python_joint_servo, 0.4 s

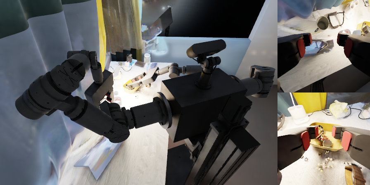R joints 163 -99 0 46 63 -28 -163, 704 127 58, 53 61 -59, 74 -67 -3, 62. L joints 91 -58 -90 -111 37 -54 125, 324 421 221, 31 -2 -95, 60 -78 21, 106. Camera -431 449 981, 71 -25 -66, -33 -94 0
right.servo_j([2.852, -1.736, 0.006, 0.804, 1.103, -0.484, -2.843])
right.gripper.move(0.062)
left.servo_j([1.587, -1.016, -1.574, -1.939, 0.647, -0.940, 2.184])
left.gripper.move(0.106)

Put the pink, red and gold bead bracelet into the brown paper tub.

right.servo_j([2.890, -1.659, 0.027, 0.966, 1.029, -0.561, -2.732])
right.gripper.move(0.056)
